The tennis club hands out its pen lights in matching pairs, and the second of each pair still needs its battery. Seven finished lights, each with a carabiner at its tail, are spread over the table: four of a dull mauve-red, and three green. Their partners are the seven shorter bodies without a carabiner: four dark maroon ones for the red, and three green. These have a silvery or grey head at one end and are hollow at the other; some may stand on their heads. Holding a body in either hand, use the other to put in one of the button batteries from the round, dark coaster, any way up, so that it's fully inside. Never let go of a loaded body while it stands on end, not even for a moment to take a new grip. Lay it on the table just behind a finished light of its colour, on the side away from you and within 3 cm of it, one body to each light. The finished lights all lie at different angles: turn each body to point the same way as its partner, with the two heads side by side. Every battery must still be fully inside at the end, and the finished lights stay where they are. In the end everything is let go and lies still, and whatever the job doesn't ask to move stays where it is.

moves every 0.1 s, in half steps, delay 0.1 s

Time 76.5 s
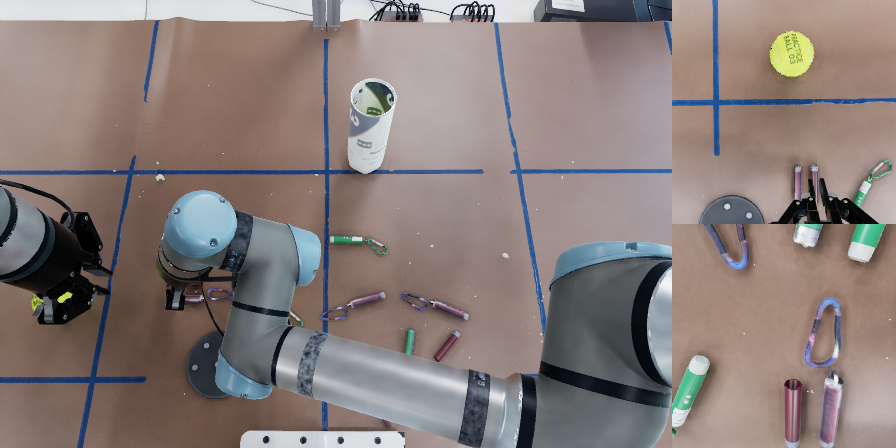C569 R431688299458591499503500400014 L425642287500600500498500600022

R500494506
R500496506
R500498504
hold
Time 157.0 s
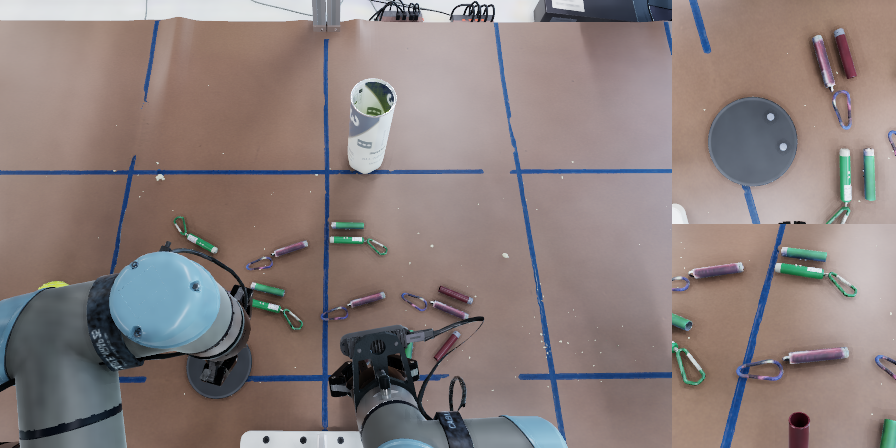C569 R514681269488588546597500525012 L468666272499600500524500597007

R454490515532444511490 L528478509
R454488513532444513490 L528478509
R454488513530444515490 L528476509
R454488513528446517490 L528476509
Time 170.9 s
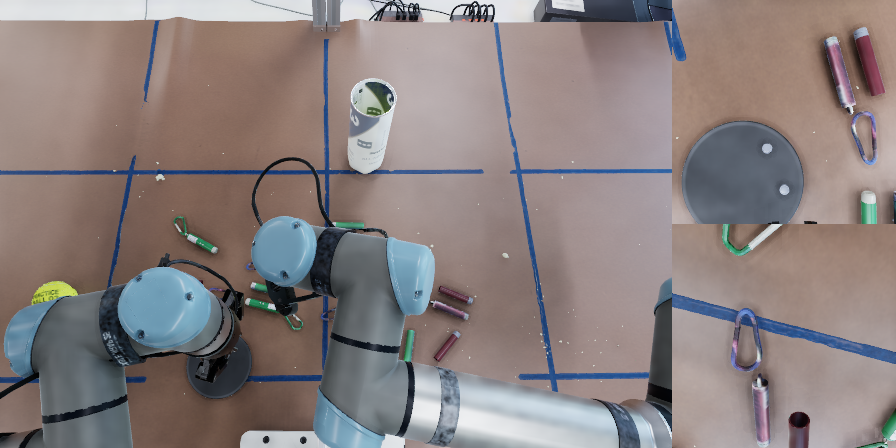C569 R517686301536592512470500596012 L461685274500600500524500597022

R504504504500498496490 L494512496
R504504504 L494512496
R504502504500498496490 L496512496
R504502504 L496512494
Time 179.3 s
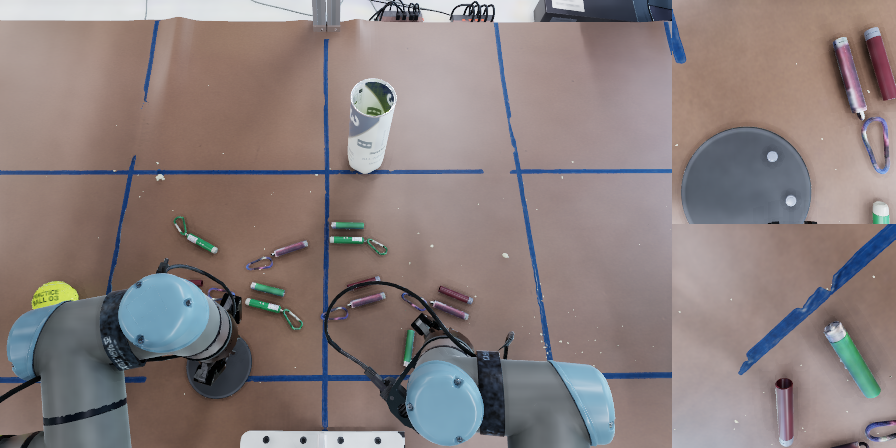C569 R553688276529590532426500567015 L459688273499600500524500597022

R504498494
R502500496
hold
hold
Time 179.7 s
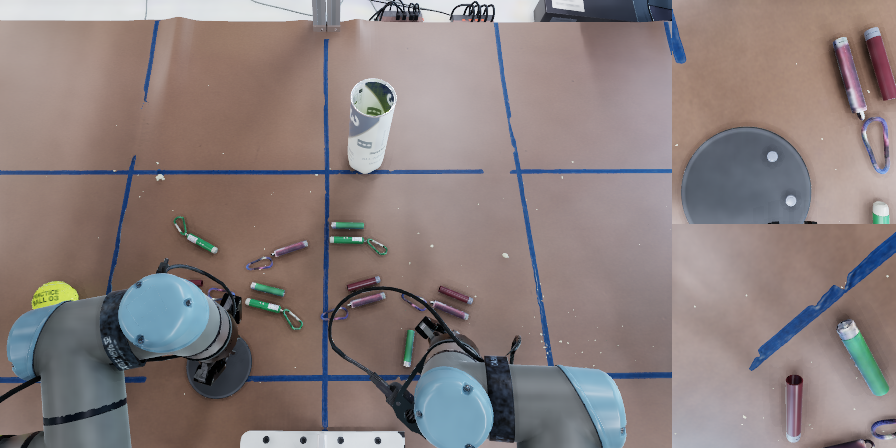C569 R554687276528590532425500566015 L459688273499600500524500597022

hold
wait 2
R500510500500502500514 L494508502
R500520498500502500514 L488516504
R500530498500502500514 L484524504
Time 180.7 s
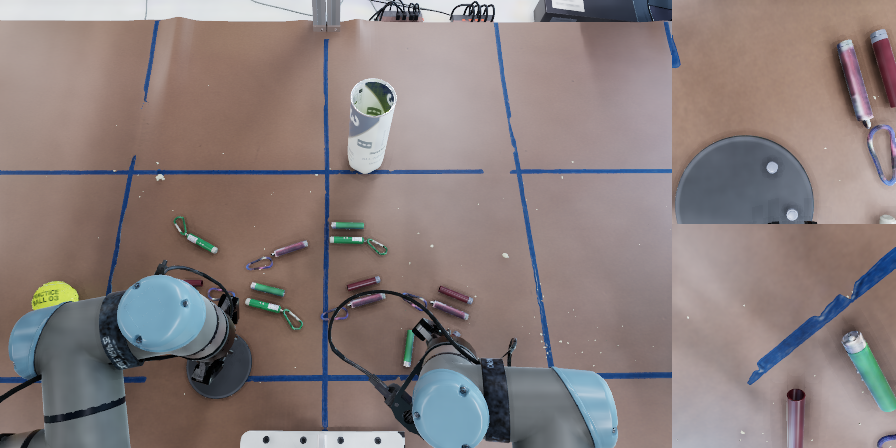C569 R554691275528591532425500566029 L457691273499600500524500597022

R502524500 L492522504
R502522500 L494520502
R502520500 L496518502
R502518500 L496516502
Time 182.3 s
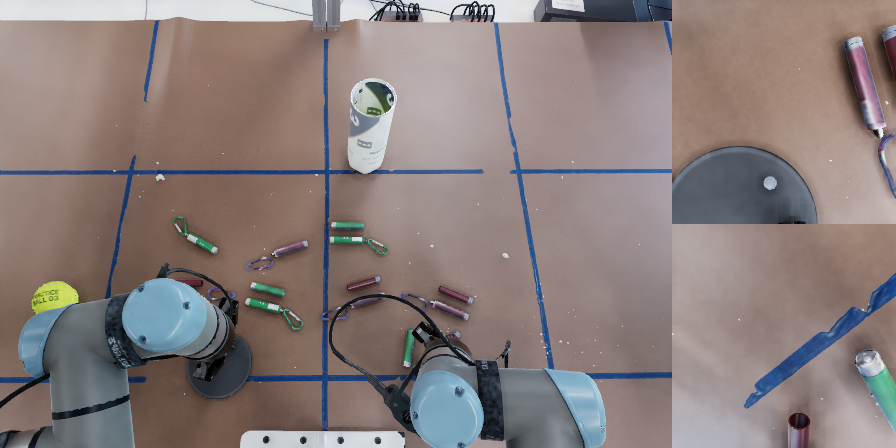C569 R554696275528591532425500566012 L456696273499600500524500597007

R500500500500500500488 L500500500500500500492
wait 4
R500494500 L500492500
R500486500 L500486500
R500474500 L500474500
R500464500 L500464500
R500456500 L500456502
R500452500 L500452504
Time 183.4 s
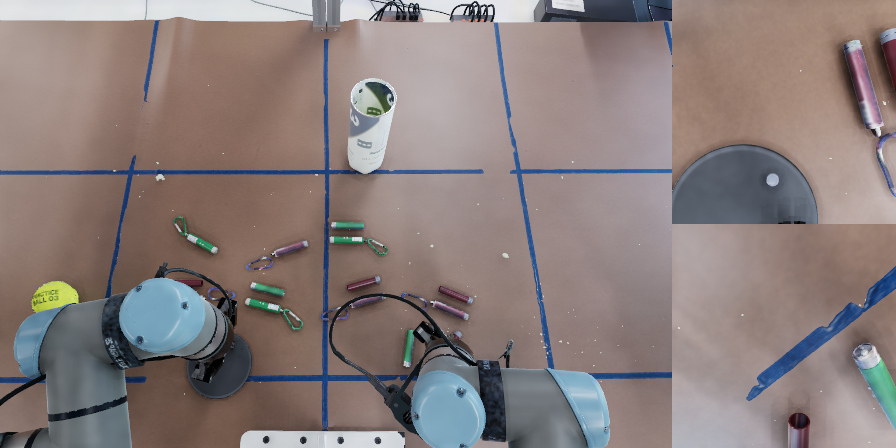C569 R554694275528591532425500566012 L456694273499600500524500597007

R500462500 L500460504
R500472502 L500472504
R500482502 L500482502
R500490502 L500490502
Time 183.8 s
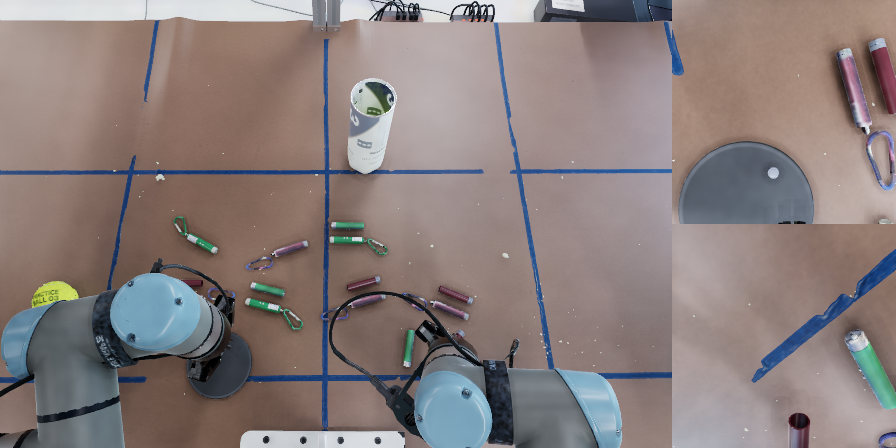C569 R554689275528591532425500566012 L456689273499600500524500597007

R500492502 L500494502
R500494502 L500496502
R500496502 L500496502
L500498502
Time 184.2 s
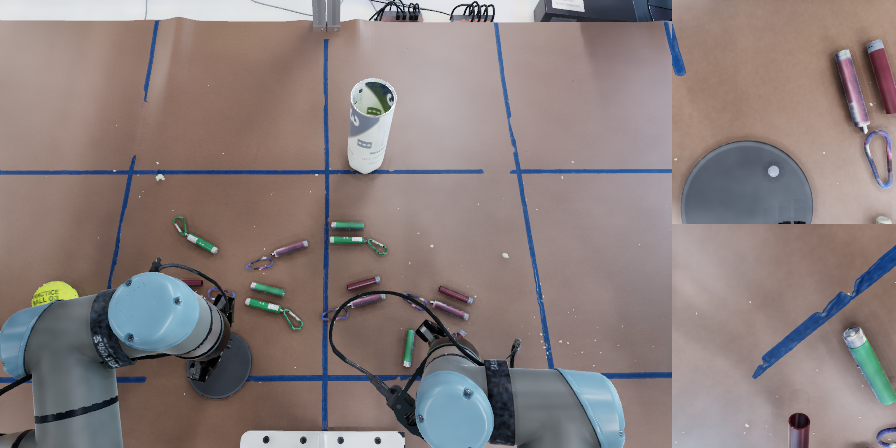C569 R554689275528591532425500566012 L456688273499600500524500597007

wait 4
R488500506 L504496506
R478498513 L508490514
R470496517498502502490 L511484520
R465494521 L515478524
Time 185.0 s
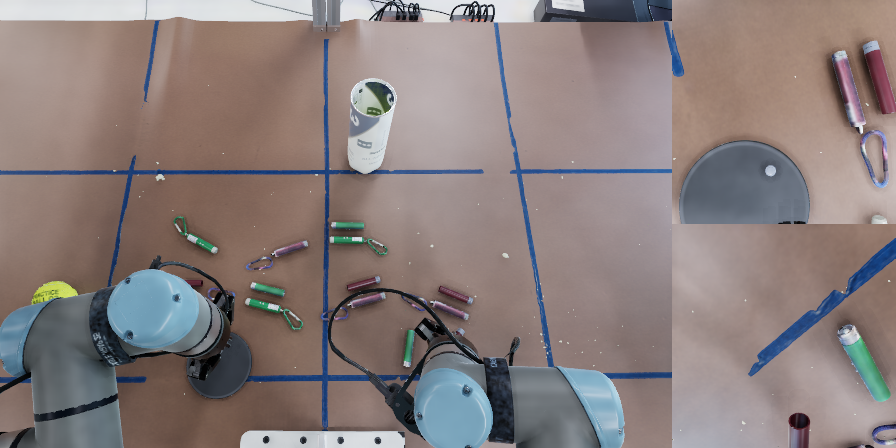C569 R553688276528591532425500566012 L457688274500600500524500597007

R461492523494504504490 L515478526500498500492
R459492523492504506490 L517476526
R459492525492504508490 L517476526500496500492
R459492525490504508490 L517476526
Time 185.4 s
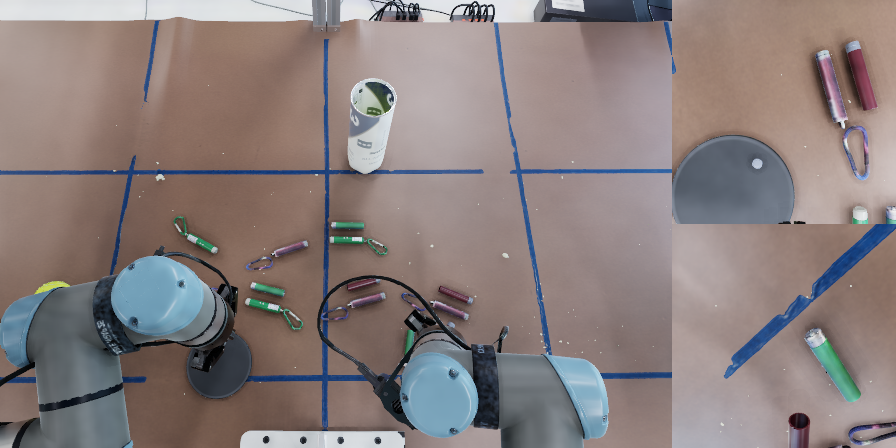C569 R549687278527592530426500567012 L458685277500600500524500597007

R457492525490504510490 L517476526500494500492
R457492523488506510490 L517476526500494500492
R457492523486506512490 L517476526500492500492
R457492523484508514490 L517476526500492500492
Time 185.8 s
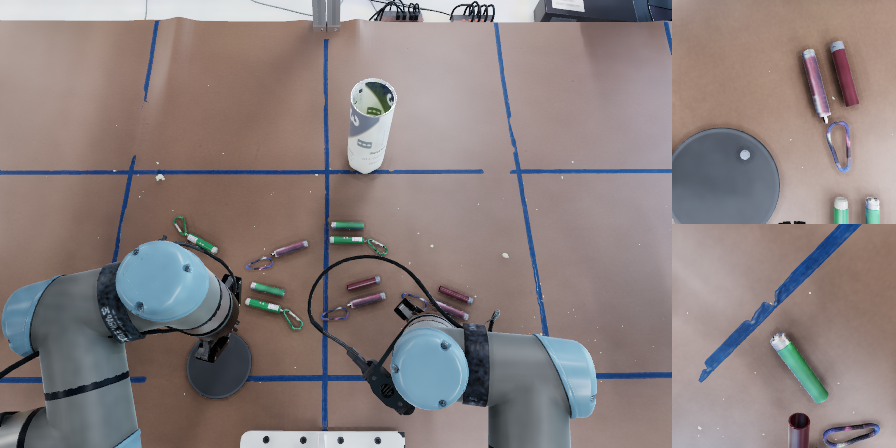C569 R543686282523594525427500569012 L461681280500600500521500598007

R457490523484508516490 L517474526500492500492
R455490523484508516490 L517474526500492500492
R455490523483508518490 L517474526500492500492
R455490523483510518490 L517476528500490500492
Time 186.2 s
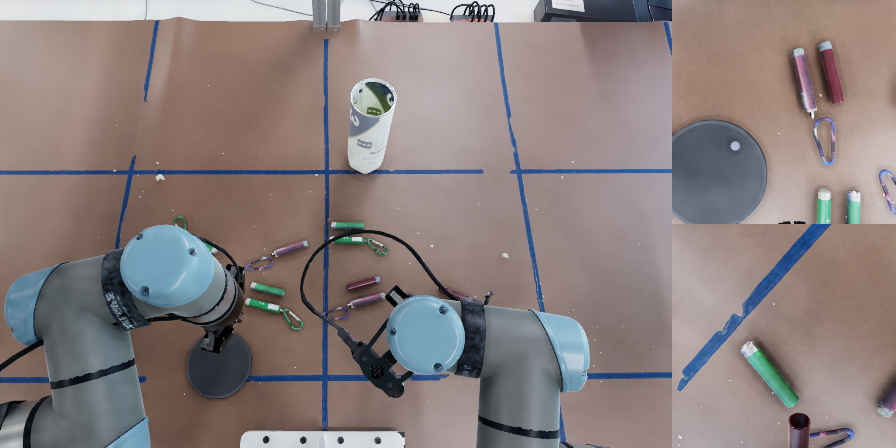C569 R538685284518597518430500571012 L463678283500600500518500598007

R455490523481510521490 L517476528500490500492
R455490523481510521490 L517476528500490500492
R455490523481510523490 L517476526500490500492
R457490523481510525490 L517474526500490500492
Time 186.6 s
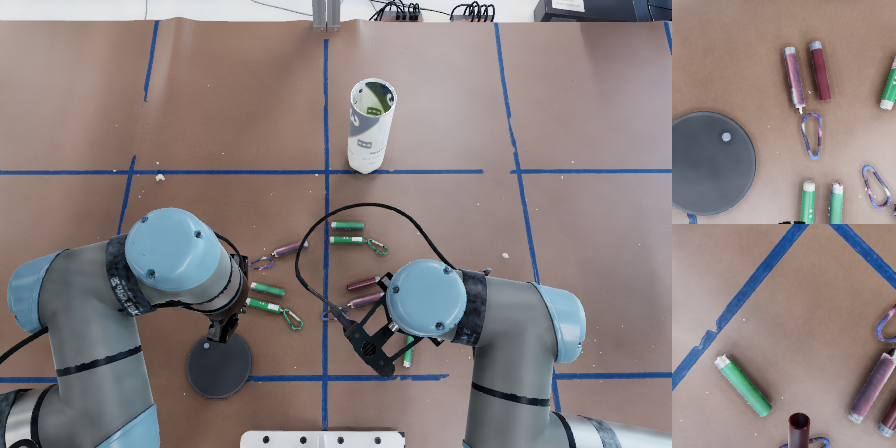C569 R533684287510599509433500574012 L465675287500600500514500599007

R457490523479512525490 L517474526500488500492
R457488523479512527490 L517474526500488500492
R455488523479512527490 L517474526500488500492
R455488525479512527490 L517476526500488500492
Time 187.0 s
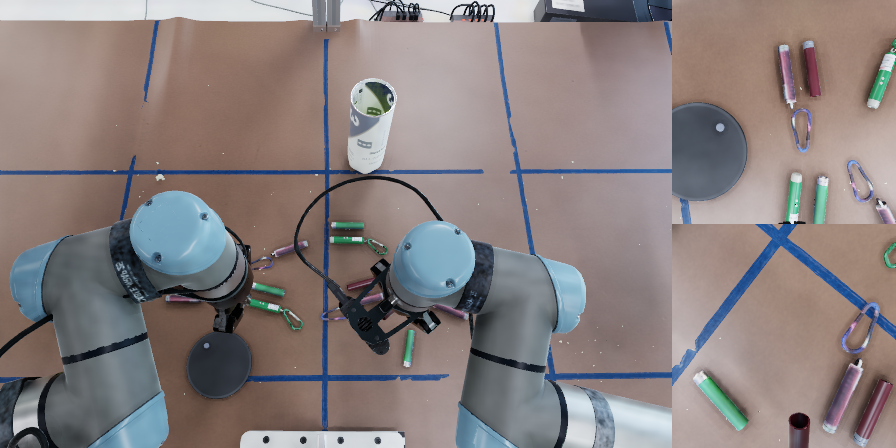C569 R528683290500600500436500577012 L466672290500600500510500600007

R455488525479512529490 L517476526500488500492
R455488525479514529490 L517476526500488500492
R455486523479514529490 L517474526500488500492
R457486523479514529490 L517474526500488500492
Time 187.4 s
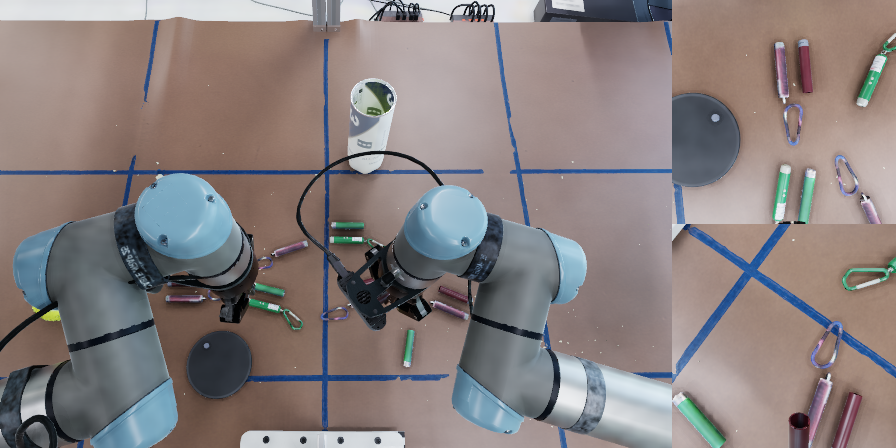C569 R523681293488599492441500581012 L468669293500600500505500600007

R457486523479514531490 L517474526500488500492
R457486523479514531490 L517474526500488500492
R457486523479512531490 L517474526500488500492
R457486525481512533490 L517474526500488500492
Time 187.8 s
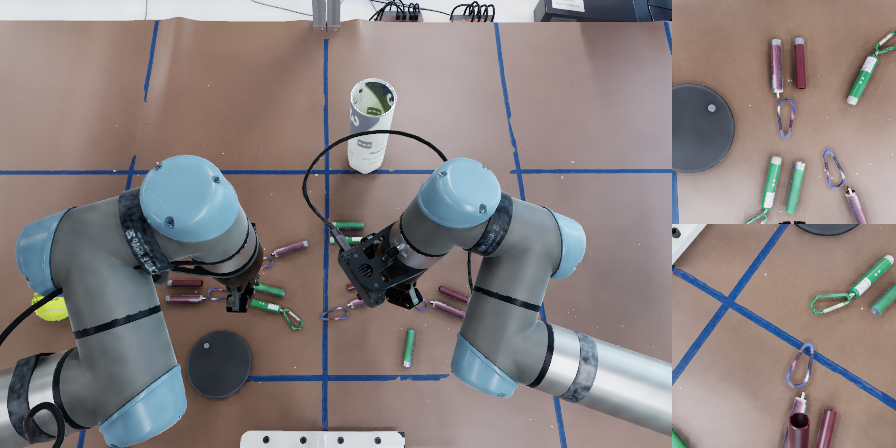C569 R518680295476596485445500584012 L470666295500600500501500600007

R457484525481512533490 L517474526500486500492
R457484525481514533490 L517474526500486500492
R457484523481514533490 L517474526500486502492
R457484523481514533490 L517474526500488502492
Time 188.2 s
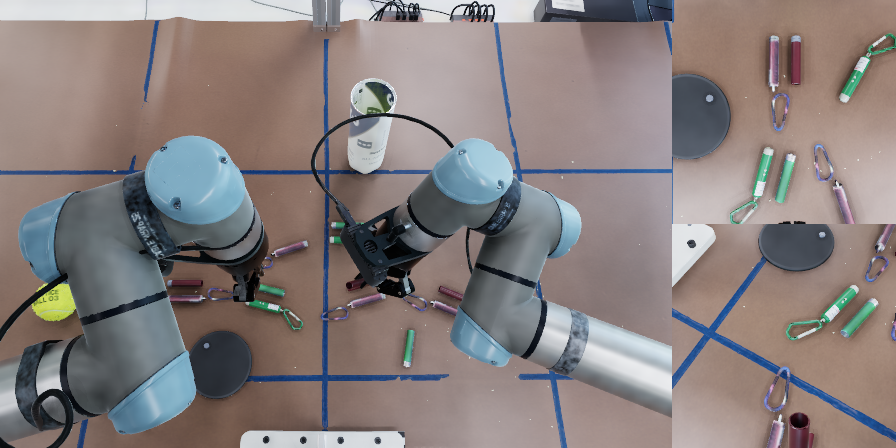C569 R513678298461590478450499587012 L472663299500600500494500600007

R457484523483512530490 L517474526500488500492
R459484523483512530490 L517474526500488500492
R459482523485512530490 L517474524500488500492
R459482525485512530490 L517474524500488500492
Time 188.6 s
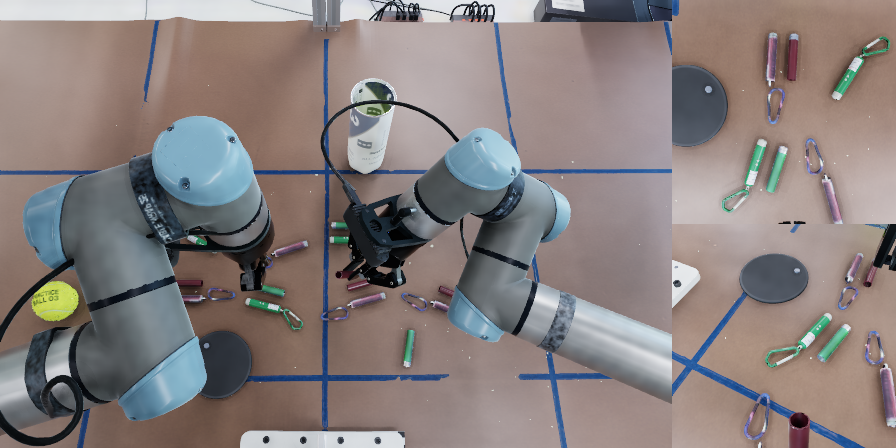C569 R507676301449582474455500589012 L474660302500600500490500599007

R459482525485512530490 L517472524500488500492
R459482525487512530490 L517472524500488500492
R459482523487512530490 L517472526500488500492
R459480523487512530490 L517472526500490500492
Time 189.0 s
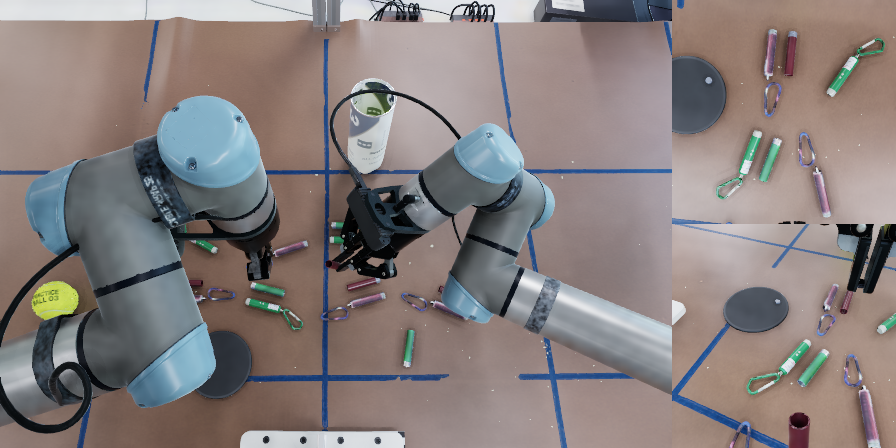C569 R503674304437573473460500592012 L476656305500600500485500599007

R459480523489510528490 L517472526500490500492
R459480523489510528490 L517472524500490500492
R459480523489510526490 L517472524500490500492
R461478523491510526490 L517472524500490500492
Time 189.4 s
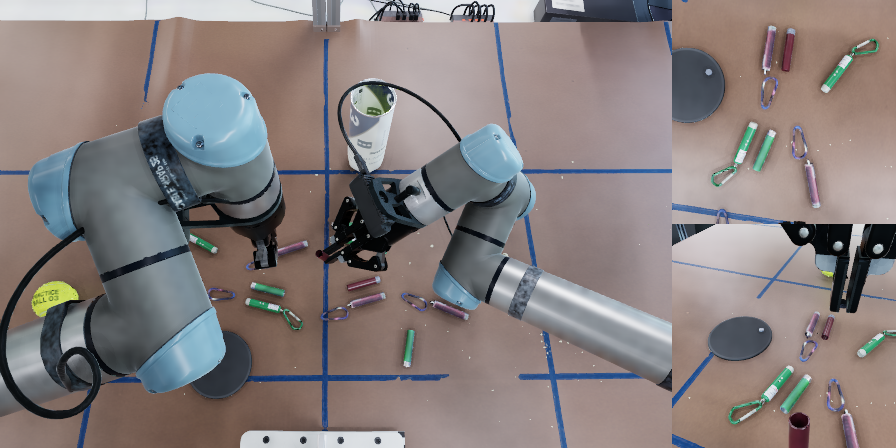C569 R498672307428564473464499593012 L478653307500600500481500598007

R461478525491510524490 L517472524500490500492
R461478525493510522490 L519472523500492500492
R461476525493508522490 L519472523500492500492
R461476523493508520490 L517472522500494500492
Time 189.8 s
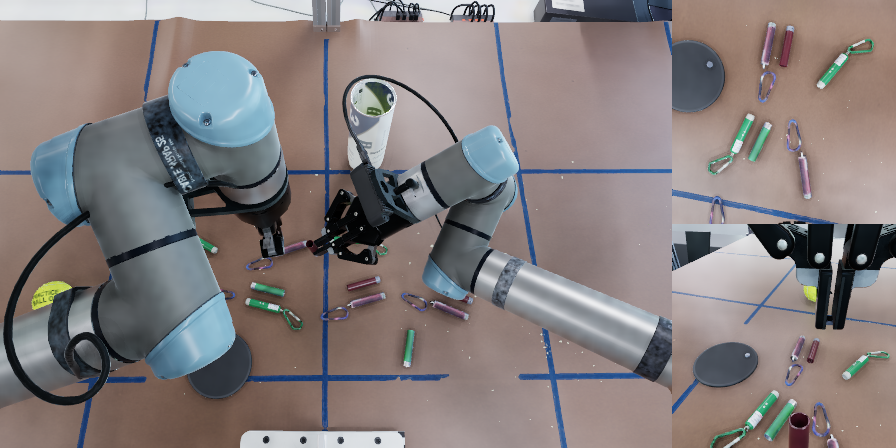C569 R493669309421555474468500595012 L480649310500600500477500597007

R471480519494506514490 L513478518
R471480519494506514490 L512478516498494500492
R471478519496504512490 L513478518
R469476521496504512490 L515474518
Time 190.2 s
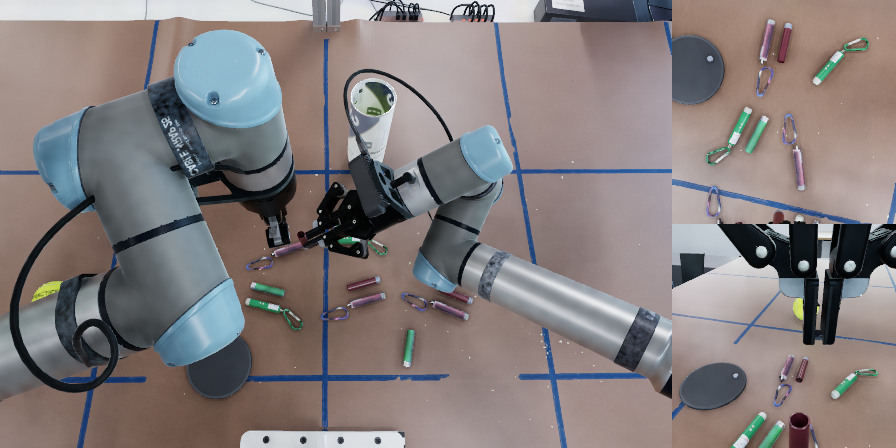C569 R490667311417550474470500595012 L482647312500600500475500597007

R467472521496504512490 L517472520500496500492
R467468521496504512490 L517470520
R469466519498504510490 L517468518500496500492
R472462517498504508490 L516468516
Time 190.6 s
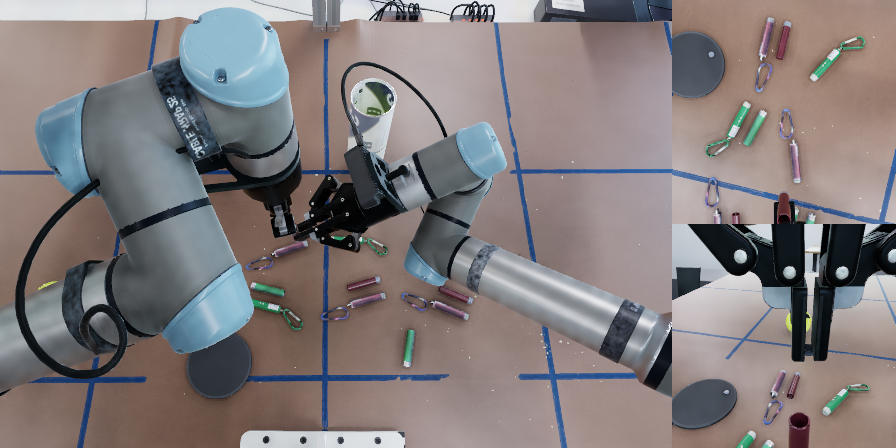C569 R486664314414545475472500596012 L483644314500600500474500596007

R476458515498502506490 L516466514
R484466510 L514474510
R488476506 L510482508
R492484502 L506490504
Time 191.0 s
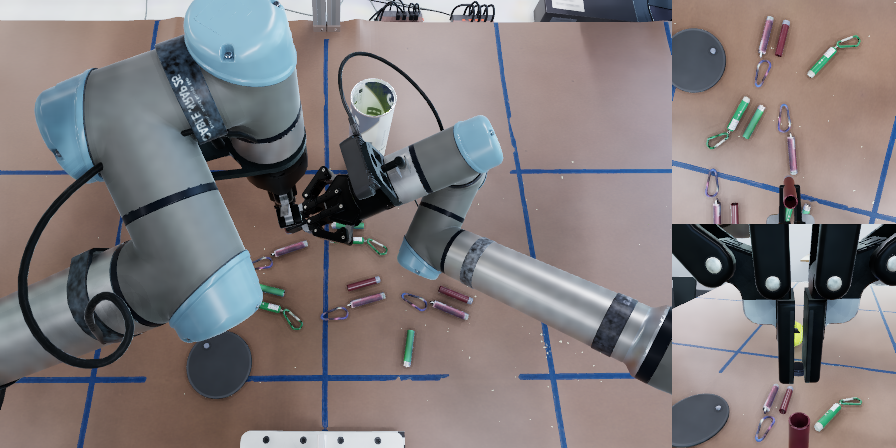C569 R484660316413543475473500596012 L485640316500600499473501596007

R494490500 L504494502
R496494500 L502498502
R498494500
R498496500
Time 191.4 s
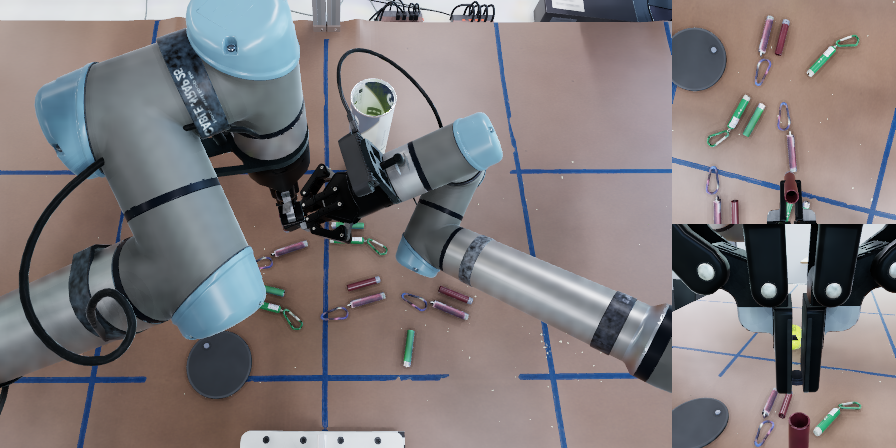C569 R483659316413542475473500596012 L486639316500600499472501596007

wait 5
L494506500
L490510498
L486514498
L484518498
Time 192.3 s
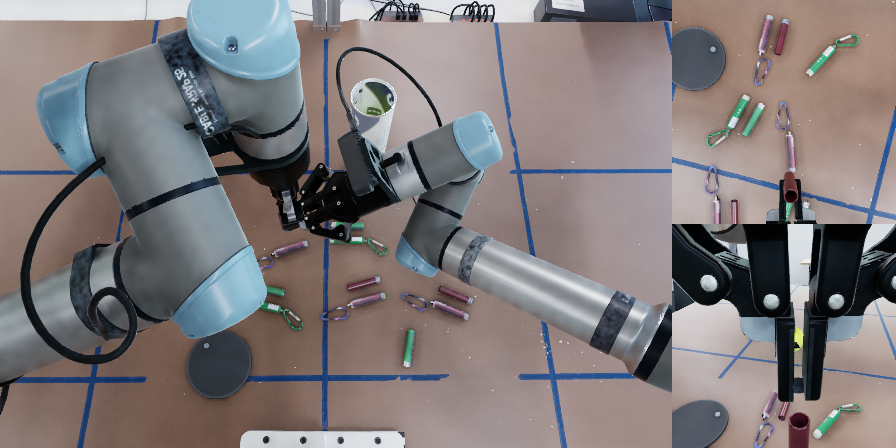C569 R483658316413542475473500596012 L485639316500600499472501596007

L486518498
L486518498
L488518498
L490518496
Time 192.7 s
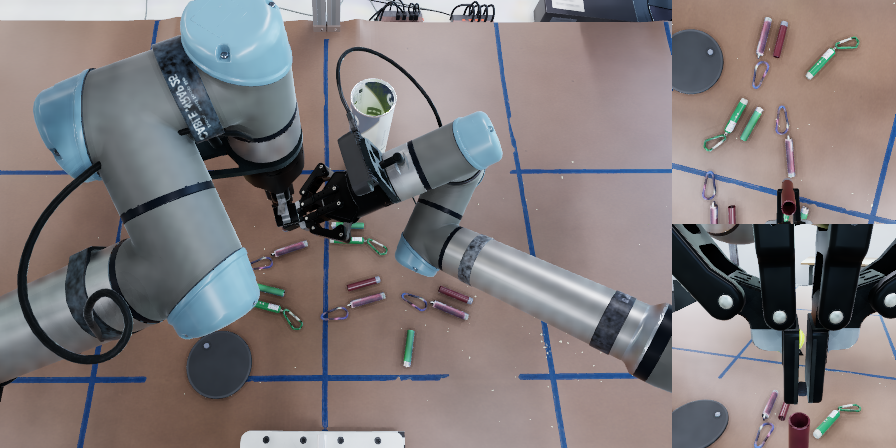C569 R483658316413542475473500596012 L484642317500600499472501596007

L494518496
L496516496
L496516496
L496516496
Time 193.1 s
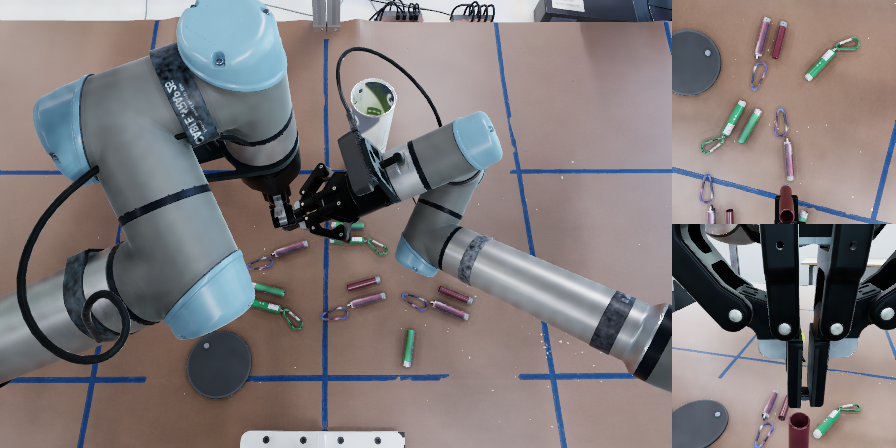C569 R483658316413542475473500596012 L483643317500600500472500596007

L496516496
L498514496
L498512496
L498512496
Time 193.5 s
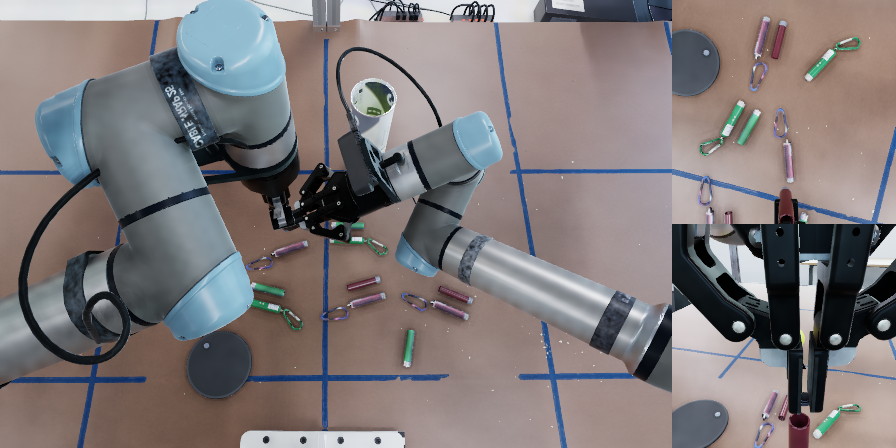C569 R483658316413542475473500596012 L482644317500600500472500596007

L498512496
L500512496
L500514496
L500514496
